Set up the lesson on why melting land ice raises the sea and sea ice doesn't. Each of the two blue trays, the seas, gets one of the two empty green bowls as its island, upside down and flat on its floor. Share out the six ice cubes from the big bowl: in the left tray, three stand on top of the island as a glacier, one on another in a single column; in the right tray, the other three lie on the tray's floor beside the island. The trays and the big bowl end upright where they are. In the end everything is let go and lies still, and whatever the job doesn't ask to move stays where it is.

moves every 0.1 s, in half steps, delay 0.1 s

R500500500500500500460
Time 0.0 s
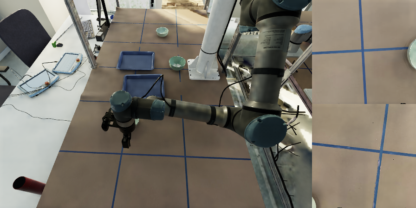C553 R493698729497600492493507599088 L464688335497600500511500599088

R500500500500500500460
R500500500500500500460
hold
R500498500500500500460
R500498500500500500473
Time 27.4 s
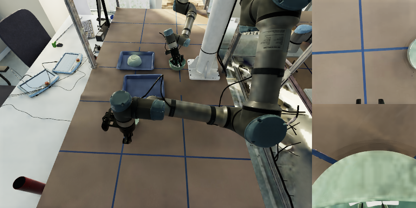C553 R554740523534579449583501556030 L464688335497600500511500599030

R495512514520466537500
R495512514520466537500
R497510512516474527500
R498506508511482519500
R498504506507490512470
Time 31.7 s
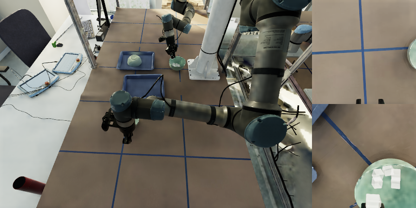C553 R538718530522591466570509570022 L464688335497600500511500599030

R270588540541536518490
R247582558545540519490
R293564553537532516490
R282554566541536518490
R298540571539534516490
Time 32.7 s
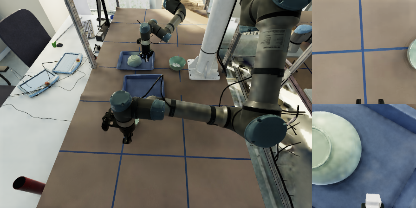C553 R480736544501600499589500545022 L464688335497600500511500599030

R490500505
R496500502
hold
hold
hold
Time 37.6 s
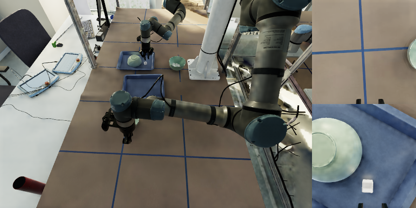C553 R482731544499600499589502546030 L464688335497600500511500599030

R727490472469476518500
R757464476463474520500
R705462485471480516500
R710436491467482514500
R708410499463484512500
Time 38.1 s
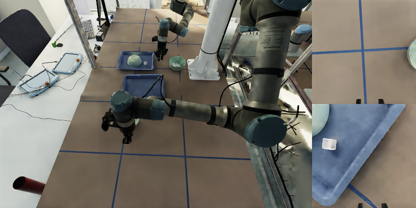C553 R513730540491598484582517555030 L464688335497600500511500599030

R711386507461486510500
R701372514458488509500
R671372517462490506500
R627394516470494504500
R581426513480496501500
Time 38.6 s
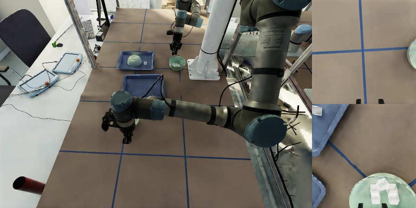C553 R543715540488593464576532556030 L464688335497600500511500599030

R547454507488498501500
R522474505
R510488503
R504494502
R502496502
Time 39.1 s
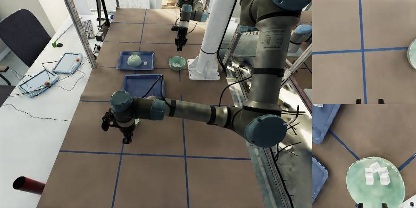C553 R551708541488590458575536555030 L464688335497600500511500599030

hold
hold
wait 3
R498518492
R490556473504500502500
R483606449508502504500
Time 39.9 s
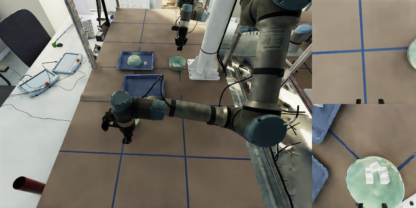C553 R551708541488590458575536555030 L464688335497600500511500599030

R478648429510502505500
R477666423512502505500
R482648433510500503500
R487606453508500504500
R492566470
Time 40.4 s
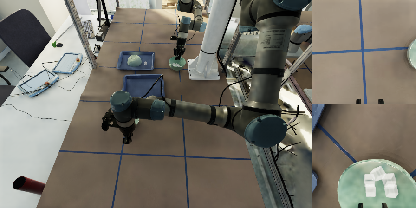C553 R548727533486591462575535556030 L464688335497600500511500599030

R497534482
R499516490
R500508494
R500504496
hold
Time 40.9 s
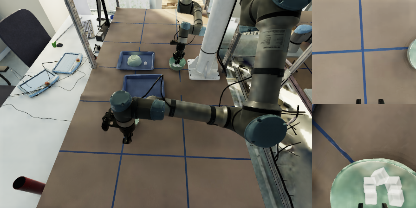C553 R547733530485592464575534557030 L464688335497600500511500599030

hold
hold
hold
hold
hold
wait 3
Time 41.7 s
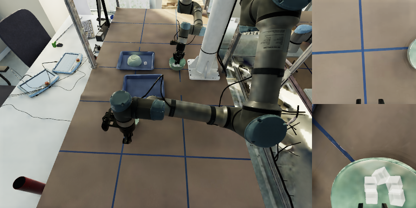C553 R547733529485592464575535557031 L464688335497600500511500599030

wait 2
R496506500492496495500
R492512498483492489500
R490524493483492489500
R491532489485494491500
R493536484492496495500
R493534484
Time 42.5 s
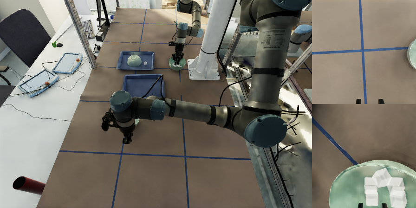C553 R547735529489590458575535557030 L464688335497600500511500599030

R495530484
R495526484
R495524486
R497522486
R497520488
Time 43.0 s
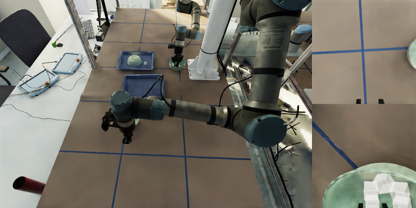C553 R546740527491590457575535557031 L464688335497600500511500599030

R497516490
R500512492
R500508494
R502508494
R502506496500500500470
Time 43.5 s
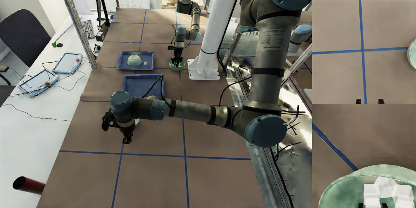C553 R545742526491590457575535557031 L464688335497600500511500599030

R502504496500500500470
R502502496500500500470
R502502496
R502490502498500500479
R502480508498500500479
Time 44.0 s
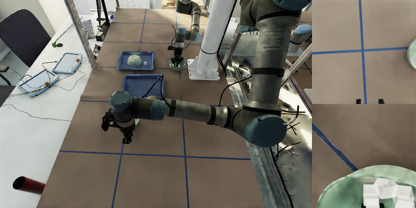C553 R546743526491590457575535557022 L464688335497600500511500599030

R505468514498500500479
R505462518
R499458518
R493456516
R487454513
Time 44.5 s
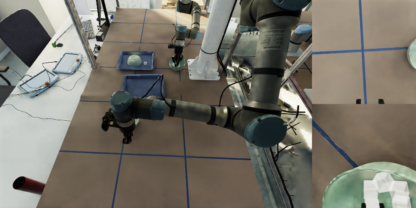C553 R546739527491589456575535556022 L464688335497600500511500599030

R483454513
R481454511
R481454511
R481454511
R481452511
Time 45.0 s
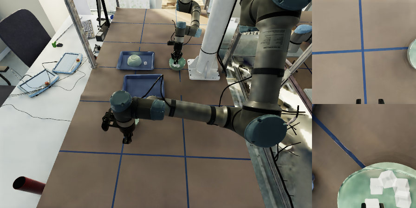C553 R544732529491589456575535556021 L464688335497600500511500599030

R485464509
R485464509
R485462509
R483460509
R481456509
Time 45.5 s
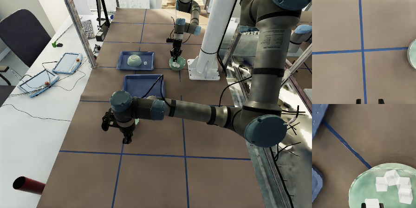C553 R542726530491589456575535556021 L464688335497600500511500599030

R481454511
R481454511
R481452509
R481452509
R484462507
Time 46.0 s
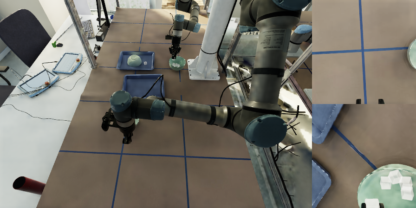C553 R539720532491590456575535556021 L464688335497600500511500599030

R488474505
R492484502
R496490500
R496494500
R498496500
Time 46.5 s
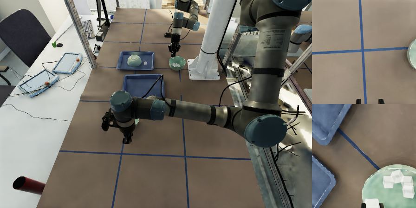C553 R538717532491590456575535556021 L464688335497600500511500599030

R498496500
hold
hold
hold
R484512505504502498490
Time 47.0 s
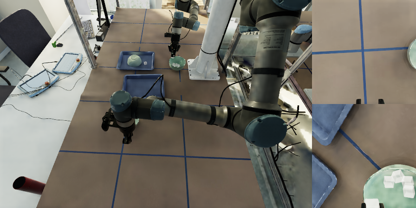C553 R537716532491589456575535556021 L464688335497600500511500599030

R443538516512510493490
R382570535525522486490
R316598563537538480490
R257606593544554473490
R297584581537546478490
R276568600536554474490
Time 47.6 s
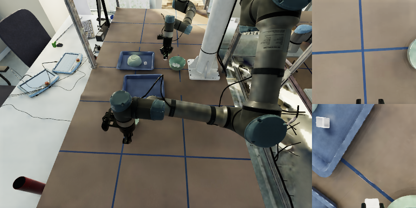C553 R522724537492594467582525552021 L464688335497600500511500599030

R276548610532558472490
R323532589525548478490
R333518590523548479490
R370506574517538483490
R409502554511528487490
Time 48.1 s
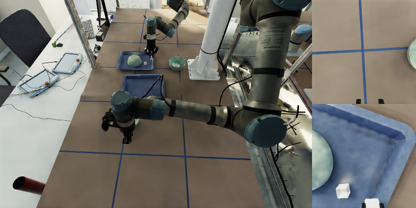C553 R489733552499599486596505529021 L464688335497600500511500599030

R442500536507518492490
R469500520504510496490
R485502511502506498490
R492502504
R496502502
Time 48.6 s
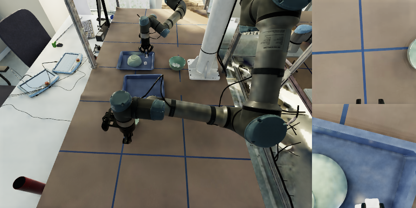C553 R480733557502599490598500521021 L464688335497600500511500599030

hold
hold
hold
R502512500
R502524500
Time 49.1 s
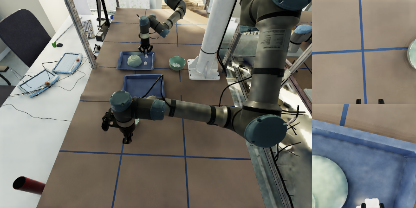C553 R479733558502599490598500519021 L464688335497600500511500599030

R502536498
R502544498
R504550498
R504546498
R504540498
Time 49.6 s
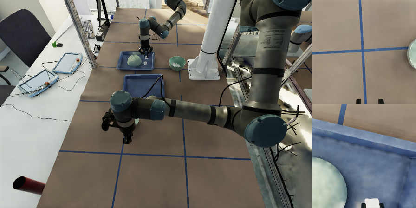C553 R479738558502599490598500519021 L464688335497600500511500599030

R504532498
R504526498
R502520498
R502514498
R502510498500498500514
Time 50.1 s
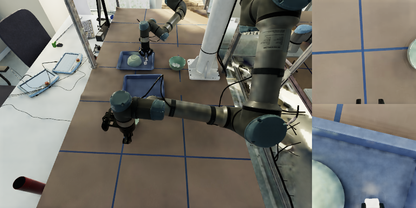C553 R479743558502599490598500519021 L464688335497600500511500599030

R504506498500498500509
R504504498500498500509
R504502498500498500509
R504490500
R502478500
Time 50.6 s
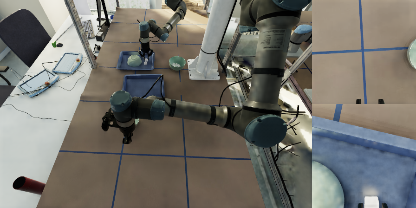C553 R479744558502599490598500519030 L464688335497600500511500599030

R502466502
R500458504
R498454508
R499452510
R499450510
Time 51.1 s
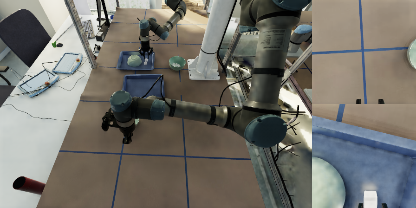C553 R479739558502599490598500520030 L464688335497600500511500599030

R499450510
R499450510
R498462508
R498474506
R498484506
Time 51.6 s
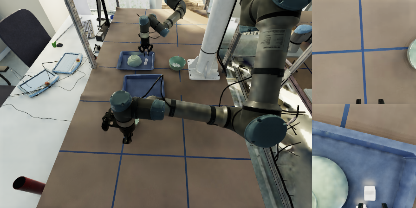C553 R479732558502599490598500520030 L464688335497600500511500599030

R498492506
R500496504
hold
hold
hold
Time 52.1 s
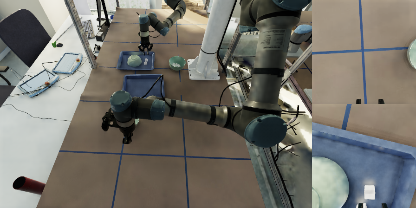C553 R479730559502599490598500520030 L464688335497600500511500599030

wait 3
R518504493500496502500
R563510474498486508500
R631512448495472516500
R706502423489458525500
R771480407484448531500
R728474424486456527500
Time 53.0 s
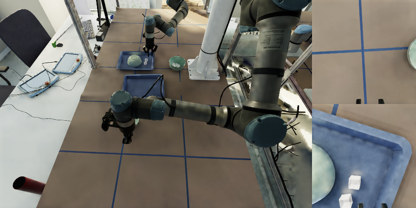C553 R492732554498599488595506529030 L464688335497600500511500599030

R752442426480454529500
R757410438474456530500
R704420453477466523500
R702396463473468524500
R677390475473472520500
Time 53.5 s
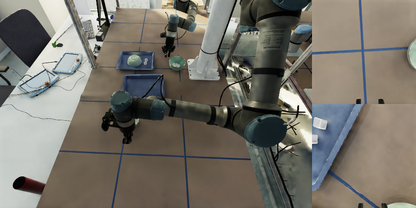C553 R529724543487596476584523549030 L464688335497600500511500599030

R643400483477478517500
R602424490483484511500
R562450494490490507500
R532470496494496504500
R516484497
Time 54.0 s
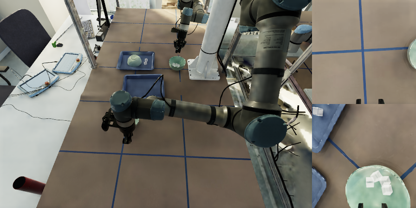C553 R548712541483592465576535554030 L464688335497600500511500599030

R508492498
R504496500
hold
hold
hold
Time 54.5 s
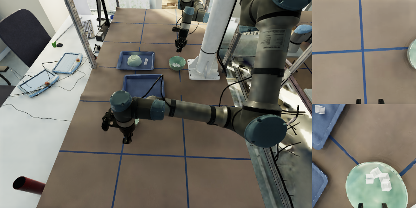C553 R550710541482592464576536554030 L464688335497600500511500599030

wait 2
R493530486502502502500
R481594459509504509500
R474654433513508517500
R473666425513508521500
R480634441511508517500
R488588461507504512500
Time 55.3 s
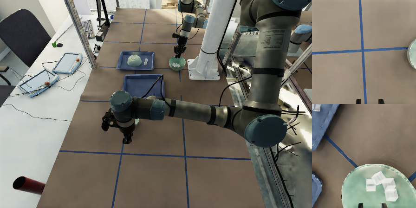C553 R547724535476592469575538554030 L464688335497600500511500599030

R495548478504502508500
R497524488
R500512494
R500506496
hold
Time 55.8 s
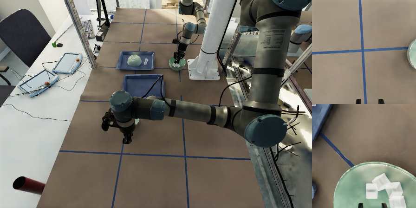C553 R546733531472591471574540554030 L464688335497600500511500599030

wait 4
R498504498
R496510496
R494520494
R489530491
R485536489
